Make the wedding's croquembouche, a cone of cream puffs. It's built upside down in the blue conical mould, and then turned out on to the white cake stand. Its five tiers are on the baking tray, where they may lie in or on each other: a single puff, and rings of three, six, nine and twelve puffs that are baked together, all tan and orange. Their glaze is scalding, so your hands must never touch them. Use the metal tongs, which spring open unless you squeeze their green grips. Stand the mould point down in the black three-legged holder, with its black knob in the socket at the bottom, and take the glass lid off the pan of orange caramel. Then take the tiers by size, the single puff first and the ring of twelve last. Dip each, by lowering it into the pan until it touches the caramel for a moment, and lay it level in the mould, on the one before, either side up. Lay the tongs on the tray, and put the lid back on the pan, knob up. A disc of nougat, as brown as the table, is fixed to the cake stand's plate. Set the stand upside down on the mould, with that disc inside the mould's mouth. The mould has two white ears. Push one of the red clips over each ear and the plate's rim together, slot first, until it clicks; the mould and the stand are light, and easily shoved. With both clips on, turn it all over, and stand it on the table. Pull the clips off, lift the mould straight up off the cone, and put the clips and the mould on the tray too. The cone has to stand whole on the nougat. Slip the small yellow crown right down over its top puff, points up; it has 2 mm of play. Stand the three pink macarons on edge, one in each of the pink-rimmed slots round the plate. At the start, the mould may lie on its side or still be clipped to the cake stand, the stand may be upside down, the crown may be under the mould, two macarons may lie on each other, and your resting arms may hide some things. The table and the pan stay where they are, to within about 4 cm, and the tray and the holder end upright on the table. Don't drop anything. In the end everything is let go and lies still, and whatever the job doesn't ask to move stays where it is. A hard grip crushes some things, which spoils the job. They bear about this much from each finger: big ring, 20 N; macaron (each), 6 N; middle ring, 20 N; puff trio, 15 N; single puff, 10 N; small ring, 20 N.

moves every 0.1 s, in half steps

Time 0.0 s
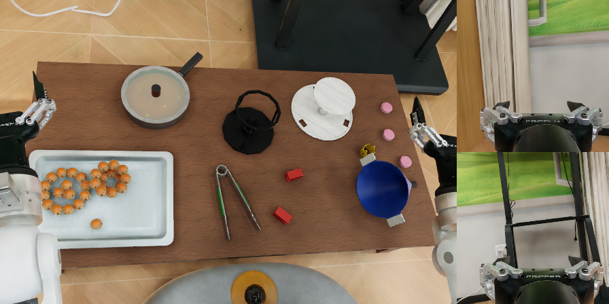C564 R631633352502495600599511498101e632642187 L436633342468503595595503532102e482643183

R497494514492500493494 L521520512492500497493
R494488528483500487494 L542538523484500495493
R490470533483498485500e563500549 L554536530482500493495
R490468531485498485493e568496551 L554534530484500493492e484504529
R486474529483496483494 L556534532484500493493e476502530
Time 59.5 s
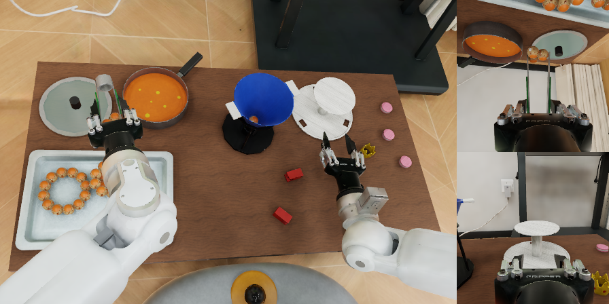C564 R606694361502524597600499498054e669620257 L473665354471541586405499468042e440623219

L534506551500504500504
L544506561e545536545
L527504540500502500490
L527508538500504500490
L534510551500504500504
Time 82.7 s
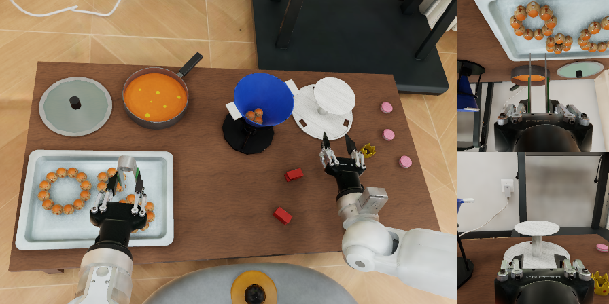C564 R606694361502524597600499498054e669620257 L486672319503543590400500503036e422594204

L474506530502490500500
L476508524500492502500
L481506519500494502500
L485502517502494500500
L487504515
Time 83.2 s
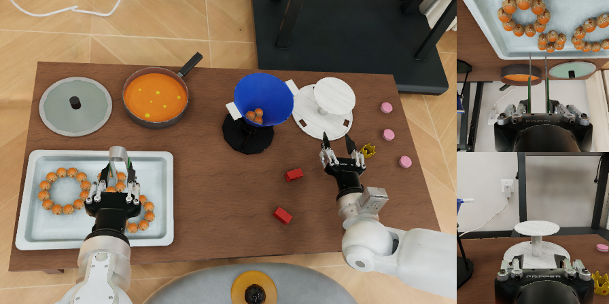C564 R606694361502524597600499498054e669620257 L482674323498543590400500497036e423598205

L487504515500496500500
L485502515500494500500
L487502513
L491502509
L496500506
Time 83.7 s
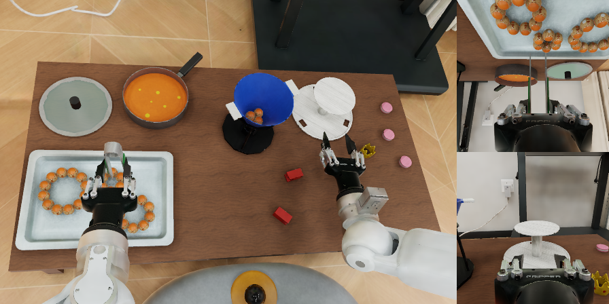C564 R606694361502524597600499498054e669620257 L480675326495543590400500495036e424599206

L498498504
L498498504
L498498504e504508496
L498498504e504508496
hold
hold
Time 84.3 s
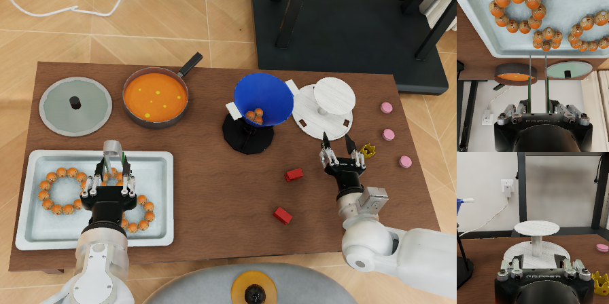C564 R606694361502524597600499498054e669620257 L479675326495542590400500494036e424600205

hold
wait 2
L500516500498498500500
L502528500496498500500
L500530500
L498522502496498502500
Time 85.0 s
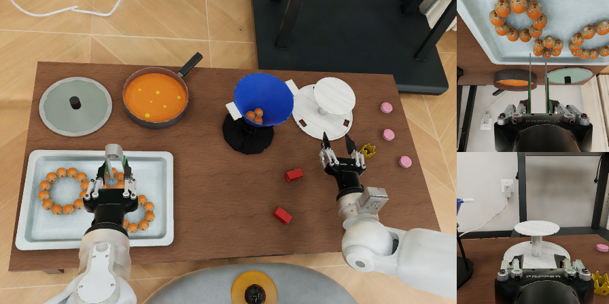C564 R606694361502524597600499498054e669620257 L479680326494545589400500493036e425603205

L500516502
L500512502
L498514502
L500514502
L502514500
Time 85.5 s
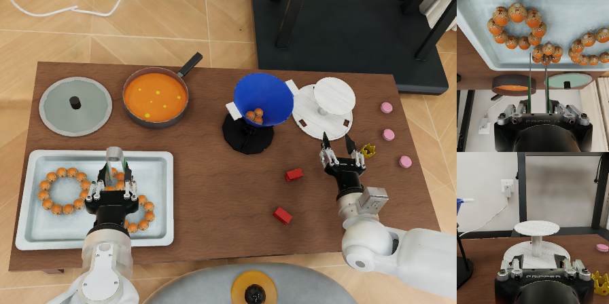C564 R606694361502524597600499498054e669620257 L479683326493545589400499493036e427605205

L500510500
L500504500500500500487
L500500500500500500487
L502498500500500498490
L502500500500500498491
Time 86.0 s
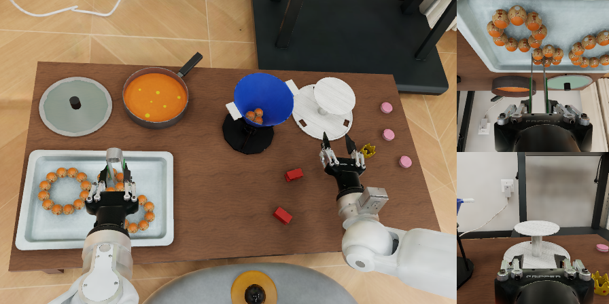C564 R606694361502524597600499498054e669620257 L479684326493545589400500493033e427605205

L502500500500500500491
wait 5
L500466502
L500432502
L506422523504502500490
L515434537502504498490
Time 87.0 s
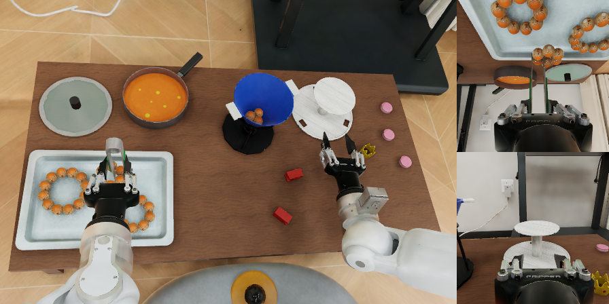C564 R606694361502524597600499498054e669620257 L480675328494546588400500493033e425602207

L518462555502504498490
L521476572504506500490
L521494572502506500490
L517492573
L519494574502504500490
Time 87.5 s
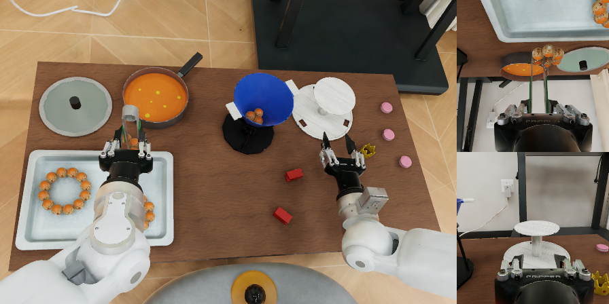C564 R606694361502524597600499498054e669620257 L487671344499546589400500499033e429609214

L521492574502506500490
L517494571502504500490
L517494573502504500490
L519496572500504500490
L519496572500504500490
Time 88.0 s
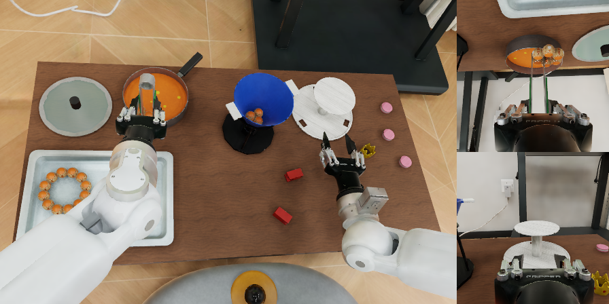C564 R606694361502524597600499498054e669620257 L493671362503546589400500504033e435617225

L521496572500506500490
L519496572
L517500571502504500490e535524545
L519504568502506500490e535522543
L508508557
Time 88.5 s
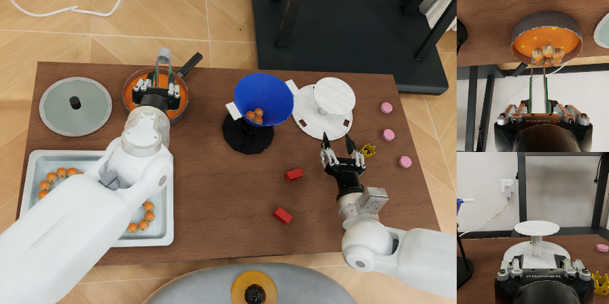C564 R606694361502524597600499498054e669620257 L499671378508546589400500509033e443622236

L501516536
L499528516
L498536506
L500530506
L500518502
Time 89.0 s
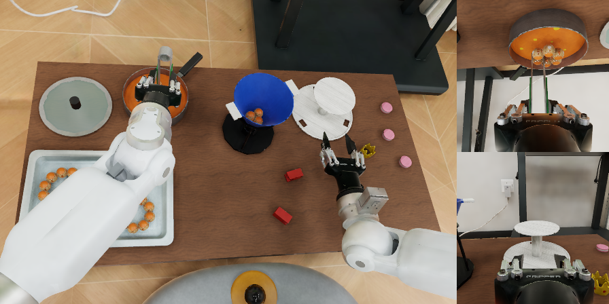C564 R606694361502524597600499498054e669620257 L500677382508545589400500509033e447625239

L500514500
L498514500
L500520500
L498520498
L500518498
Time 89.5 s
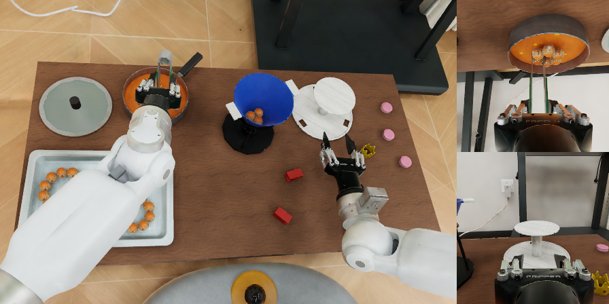C564 R607694361502524597600499498054e669620257 L500680382508545589400500509033e448625239

L498516498
L500510498
L500506498
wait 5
L500460498
L500420498
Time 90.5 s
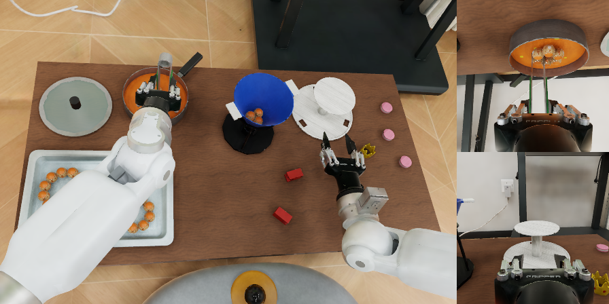C564 R607694361502524597600499498054e669620257 L500679381508547588400500509033e447625239

L508382505
L516370507506502498490
L524372504
L524374502
L538386497
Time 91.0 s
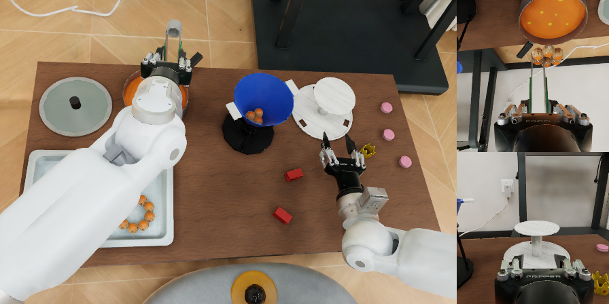C564 R607694361502524597600499498054e669620257 L504653380508547588400500509033e444621241

L548398496
L561426490
L567442489
L553462490e514496529
L555472488e514494531
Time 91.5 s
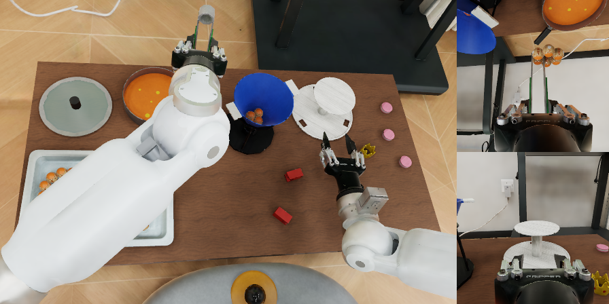C564 R607694361502524597600499498054e669620257 L518640377508546588400500509033e449622247

L561478488
L571482485
L569486483
L569488485e534504535
L575490483e535502539
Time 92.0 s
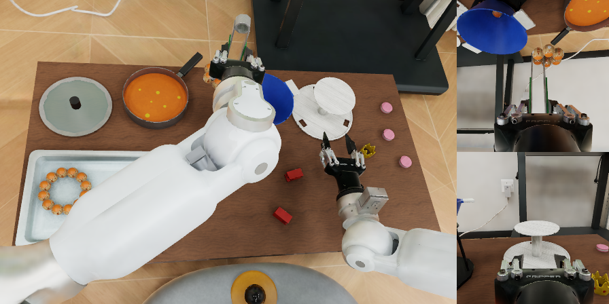C564 R607694361502524597600499498054e669620257 L534639372508546589400500509033e457625253

L545490491
L545494491
L553494488
L567496483e540504529
L541496491e520496524
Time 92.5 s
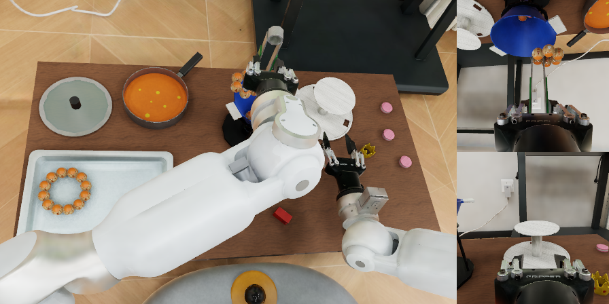C564 R607694361502524597600499498054e669620257 L548639369509546589400501510033e465627258

L528500496
L528504496
L531508494
L522506496
L516504497
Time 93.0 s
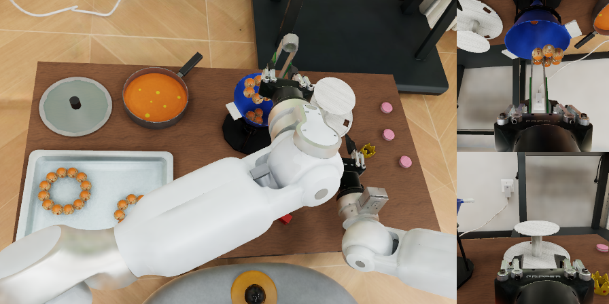C564 R607694361502524597600499498054e669620257 L555641367509545589400500510033e470628260

L512502497
L510502497
L510502497
L512502499
L510502499
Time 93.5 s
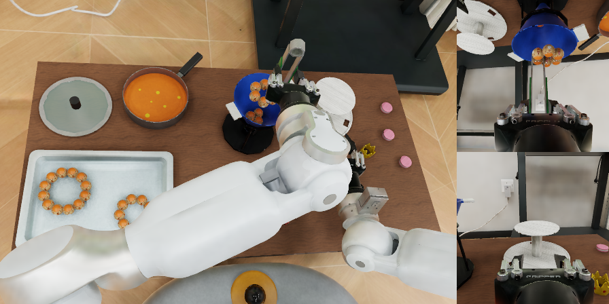C564 R607694361502524597600499498054e669620257 L558643366509545589400500510033e473629261

L504498500
hold
L498496502
L498496502
L498496502
hold
L500526502
L500550502
L498556498
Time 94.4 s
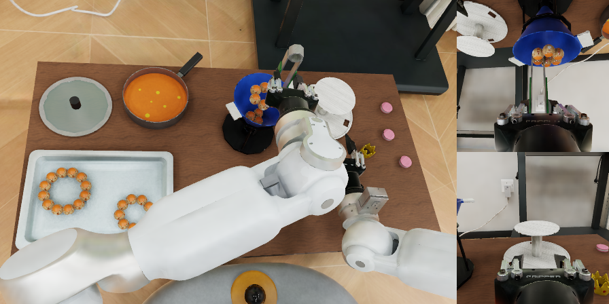C564 R607694361502524597600499498054e669620257 L559648367509544589400500509033e473630260

L496546498
L498538500
L498538498
L498532498
L500520498
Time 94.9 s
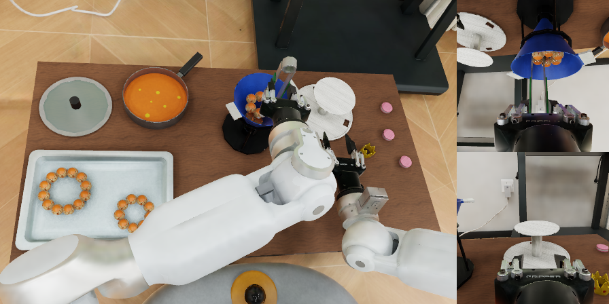C564 R607694361502524597600499498054e669620257 L559656367508545589400500509033e473631258

L500518498
L500518500
L500520498
L500518498
L500518498e496496504
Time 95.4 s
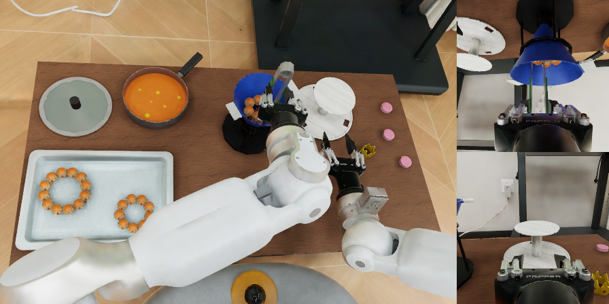C564 R607694361502524597600499498054e669620257 L559660367508545589400500509033e473632257

L500514500e494494506
L498504502500502502505
L498498502
hold
hold
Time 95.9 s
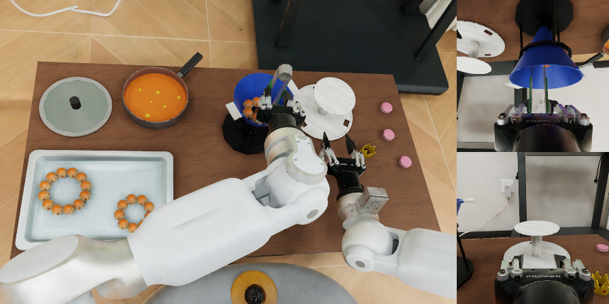C564 R607694361502524597600499498054e669620257 L558661367509545589400500510033e472631258

hold
L502500500500500500514
hold
L500500500500500500496
L500500500500500500488
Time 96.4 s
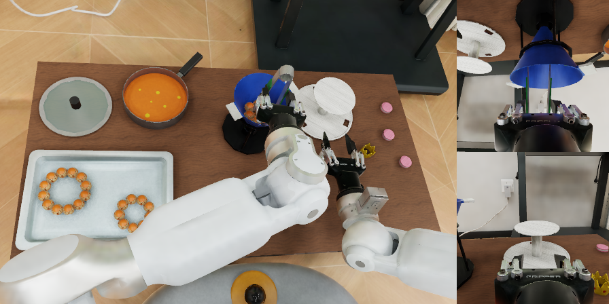C564 R607694361502524597600499498054e669620257 L558661367509545589400500510041e472631258

L500500500500500500489
L500500500500500500495
hold
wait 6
L500460500
L500420500
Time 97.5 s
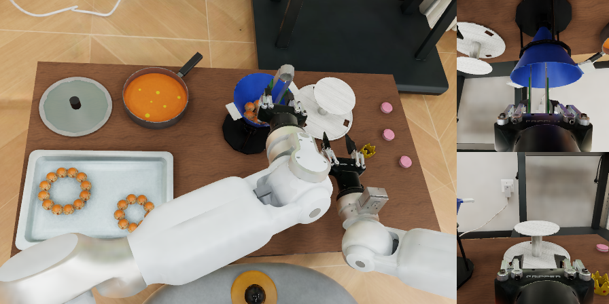C564 R607694361502524597600499498054e669620257 L558657366508546588401499510036e471630258

L496396500
L490402493
L470438474500500498504
L455464459502502498500
L451486454
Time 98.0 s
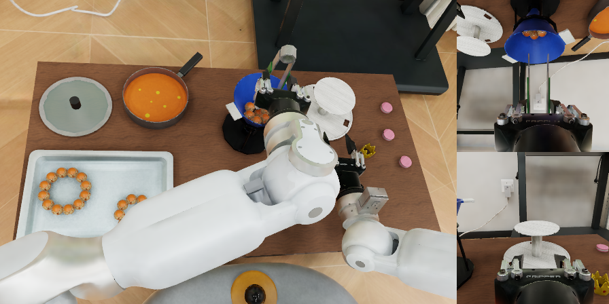C564 R607694361502524597600499498054e669620257 L552641361509545589401500511040e464627257

L455492451
L452490448500502498500
L450492448
L450494448500502500500
L452496446
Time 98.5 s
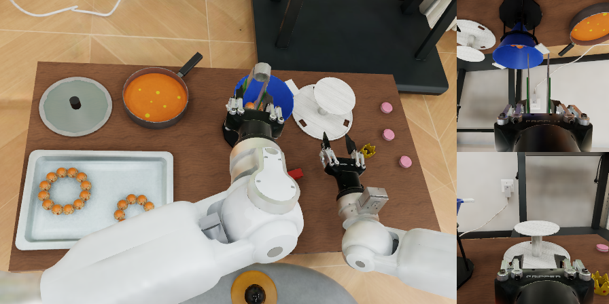C564 R607694361502524597600499498054e669620257 L539639348511545589401499512041e450624246

L453498450498502500500e448486438
L455506451500504498500e449480434
L449514450
L453518452
L459524455498502502500
